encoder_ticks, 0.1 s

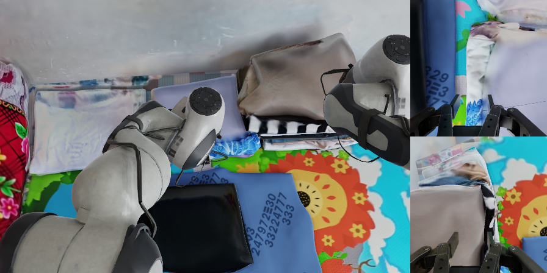R joints -1 22 1 -105 -1 143 97, 717 -309 220, 28 -1 -96, -95 12 -28, 53. L joints -11 37 -10 -100 21 147 -130, 676 69 95, 24 3 -97, 97 8 24, 52. Camera 120 83 1106, 51 -2 -86, -5 -100 0
2034,2297,2062,854,2038,3678,3155,53,1918,2464,1933,909,2285,3721,570,52

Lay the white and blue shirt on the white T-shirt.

2038,2335,2054,893,2022,3674,3160,52,1919,2464,1933,909,2284,3725,569,52
